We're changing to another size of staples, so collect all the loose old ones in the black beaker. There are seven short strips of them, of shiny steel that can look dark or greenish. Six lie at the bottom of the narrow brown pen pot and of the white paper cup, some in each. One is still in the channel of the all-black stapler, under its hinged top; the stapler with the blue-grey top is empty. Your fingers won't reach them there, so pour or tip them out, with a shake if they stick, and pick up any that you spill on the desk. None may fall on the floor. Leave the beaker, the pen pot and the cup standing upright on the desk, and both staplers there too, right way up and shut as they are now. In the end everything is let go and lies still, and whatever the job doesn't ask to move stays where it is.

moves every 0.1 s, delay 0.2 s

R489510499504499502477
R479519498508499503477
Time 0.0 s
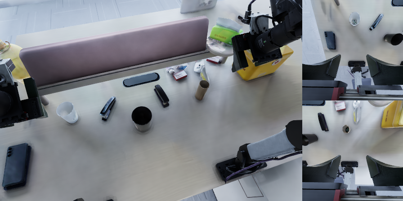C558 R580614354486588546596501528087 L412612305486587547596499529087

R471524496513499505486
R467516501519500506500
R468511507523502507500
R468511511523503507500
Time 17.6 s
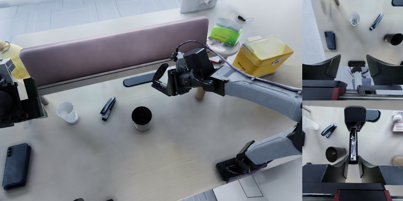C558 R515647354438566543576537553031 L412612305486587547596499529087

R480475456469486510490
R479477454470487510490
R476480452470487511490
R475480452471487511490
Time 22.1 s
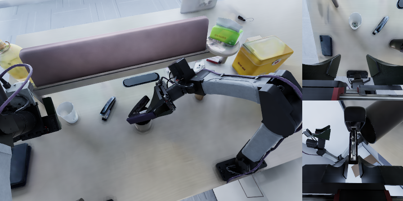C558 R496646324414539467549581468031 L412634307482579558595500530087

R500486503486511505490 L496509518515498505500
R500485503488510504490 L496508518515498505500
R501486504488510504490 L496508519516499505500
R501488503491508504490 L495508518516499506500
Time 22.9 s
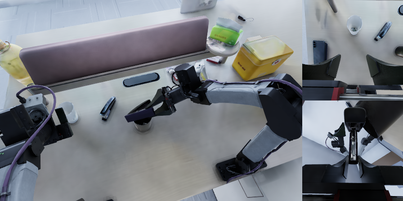C558 R495643325409529472540569440031 L412650312478568570595499531087

R504497500506501503490 L494504518516498506500
R504498499510499503490 L494503518516497506500
R504500500513497502490 L494503519516497506500
R504502500517494502490 L493502519517497506500
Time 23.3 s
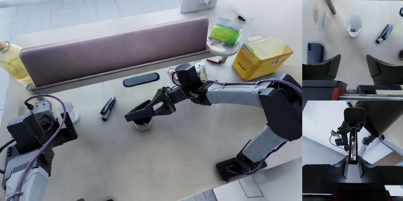C558 R495642325408528472540569440031 L412658314476563574595499531087

R503502501520492501490 L493503519517497506500
R502502501524490501490 L493504519516497506500
R503506500526488500490 L493505519516497506500
R504511499526487499490 L493505519516497506500
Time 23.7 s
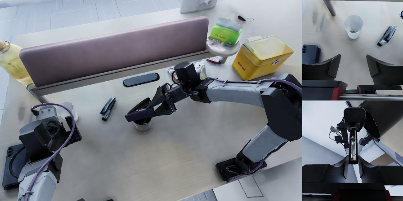C558 R495641325410531470542579455031 L412665316474555579595499532087

R505515499526487497490 L493503519517497506500
R505518499526487496490 L493501520517497506500
R505519499526488495490 L492499520518497507500
R505518500524488495490 L492496521518497507500
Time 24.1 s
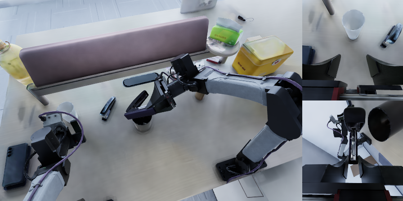C558 R496639325413537468544588482031 L412674318472550582594499533087

R504517499522489495490 L492493520518497506500
R503517498519490494490 L492487520517498506500
R503517498513493494490 L493482517516498505500
R503516499511494495490 L493481515514498505500
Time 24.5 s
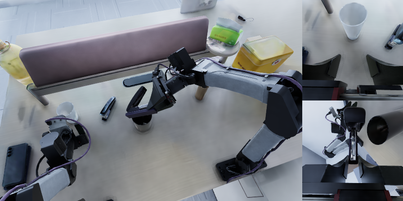C558 R497639325416544468545589506031 L411680321470543585594500533087

R502515500510495495490 L494485513511498504500
R501513501511495495490 L495491511509498503500
R500510501511494496490 L496495510508498502500
R501510501511494496490 L496495510507498502500
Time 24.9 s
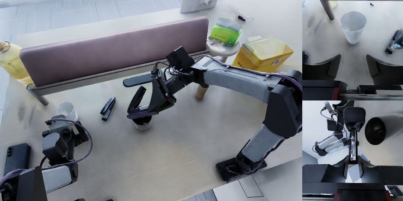C558 R497640324418548469546587516031 L410679323469537588594500534087

R501511501509495496490 L496492509507498502500
R501513500506497496490 L497489508507498502500
R501513500504498496490 L497487507507498502500
R500512500503499496490 L497488506506498502500
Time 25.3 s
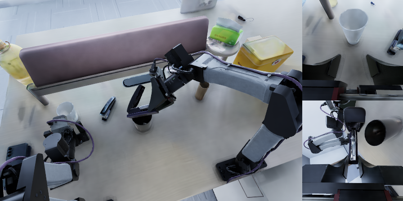C558 R497639324420551469545586525031 L409681325469536588594500534087

R500512500502499496490 L498490505505498501500
R500511500502499496490 L498491504505498501500
R500510500502499496490 L498493503504499501500
R500506500 L498495502503499501500
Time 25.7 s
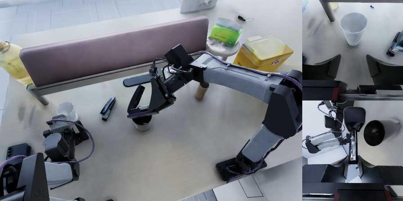C558 R498641324421553469546585527031 L409679326468533589594500534087

R500502501 L499498501
hold
hold
L501502499
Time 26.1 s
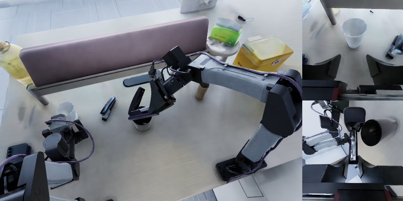C558 R498643324422555470548583528031 L409677326466530589594499535087

L501502499
L501502499
L501502499
L501502499
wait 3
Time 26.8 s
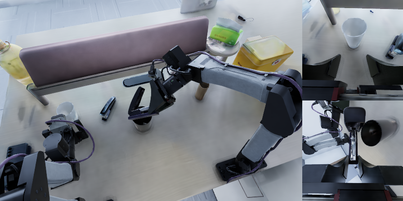C558 R498643324422555470548583528031 L409678326467530589594499535087

hold
R503487505506504499490 L495500512
R505474509513507497490 L491500525
R511467518520510495490 L486497537
R517461523524512495490 L483492545
R524467528526513495490 L483494543
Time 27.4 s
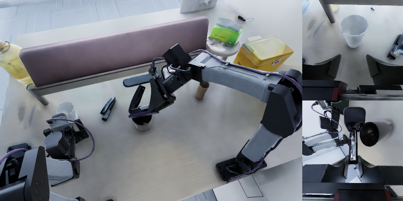C558 R498640327423560477552579532031 L407679331467531589594499535087

R528478534526513494490 L484499541
R531492539526514493490 L489501527
R532498545527515493490 L494502515
R530506543528514493490 L498502505
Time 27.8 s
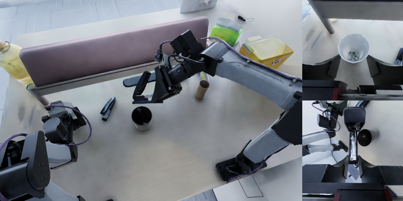C558 R503633335425567499560568543031 L402678344466528590594499535087

R528514540529514494490 L498501504
R523523537530514494490 L498500504
R518527536532514495490 L498500505
R512526535534515496490 L498499505
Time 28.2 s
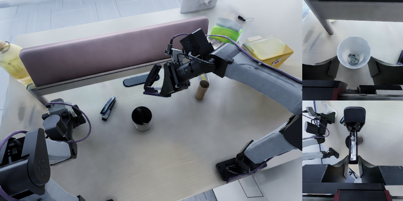C558 R512639342434572520571552548031 L402678344467530589594499535087

R507523534536515498490 L498499503
R502519532537514499490
R500516533538515500490
R500513534539516501490
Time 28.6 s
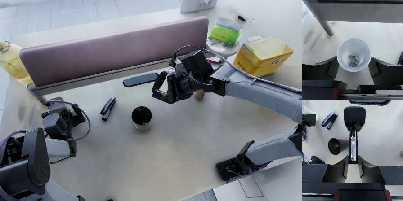C558 R517656345444572540580533551031 L402678345467530589594499535087

R501510534540517502490
R501509534540518503490
R501510534539519503490
R502512532534518503490
